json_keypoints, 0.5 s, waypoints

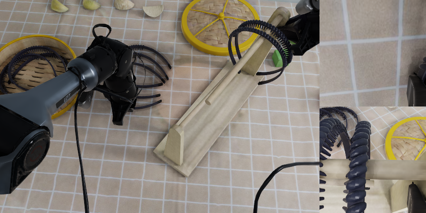R 544 -187 194, 42 67 -62, 86 -52 2, 11. L 426 126 13, 10 -6 -99, 99 -2 10, 2. Camera 6 0 753, 50 6 -86, 12 -99 0
{"right": {"points": [493.7, -267.3, 268.6, 530.1, -179.3, 193.9, 557.0, -195.5, 194.5]}, "left": {"points": [414.1, 133.8, 132.7, 436.9, 126.1, 14.6, 414.7, 126.6, 12.4]}}

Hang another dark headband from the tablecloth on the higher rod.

{"right": {"points": [493.5, -267.3, 268.5, 532.2, -180.7, 193.9, 554.7, -194.2, 194.5]}, "left": {"points": [403.3, 136.3, 219.4, 425.3, 128.6, 101.3, 405.4, 129.0, 99.3]}}
